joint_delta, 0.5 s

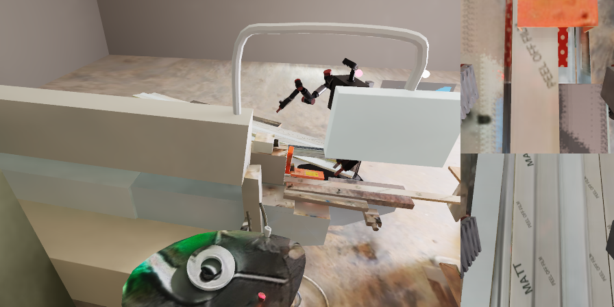R joints 159 -119 -94 -63 -42 114 47, 526 -186 340, 41 -38 -83, -69 -72 -1, 70. L joints -133 -32 83 -59 -61 96 47, 462 784 353, 47 -17 -86, -35 -94 -1, 69. Camera 1347 2086 1412, -13 -83 -55, -99 16 0

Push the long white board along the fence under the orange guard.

R500500500500500500500501 L500499501500501500499501
